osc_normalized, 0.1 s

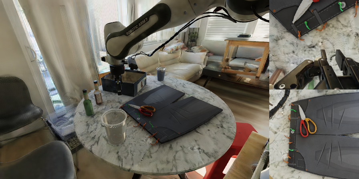R 681 196 174, 2 -3 -100, -84 54 -3, 24. Camera 112 516 515, 72 -53 -45, -61 -79 -3

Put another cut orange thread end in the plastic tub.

[0.055, -0.042, -0.022, 0.005, -0.001, -0.002, 0.45]
